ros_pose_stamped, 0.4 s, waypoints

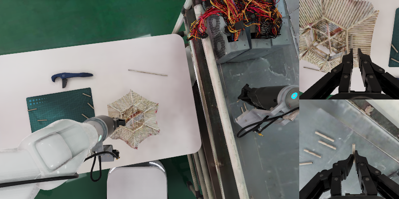R 505 -380 239, 10 -8 -99, 66 75 1, 4. L 424 87 159, 8 -10 -99, -5 99 -10, 8. Camera 452 1 865, 7 -7 -100, -1 -100 7
right_pose: {position: {x: 0.5047, y: -0.3802, z: 0.2393}, orientation: {x: 0.355, y: 0.933, z: -0.018, w: 0.060}}
right_gripper: {position: 0.0036}
left_pose: {position: {x: 0.4244, y: 0.0872, z: 0.1595}, orientation: {x: -0.028, y: 0.998, z: -0.051, w: 0.037}}
left_gripper: {position: 0.0084}

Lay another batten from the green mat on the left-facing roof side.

right_pose: {position: {x: 0.4950, y: -0.3501, z: 0.2893}, orientation: {x: 0.312, y: 0.948, z: -0.004, w: 0.057}}
right_gripper: {position: 0.0011}
left_pose: {position: {x: 0.4346, y: 0.1121, z: 0.1895}, orientation: {x: -0.091, y: 0.994, z: -0.045, w: 0.047}}
left_gripper: {position: 0.0088}
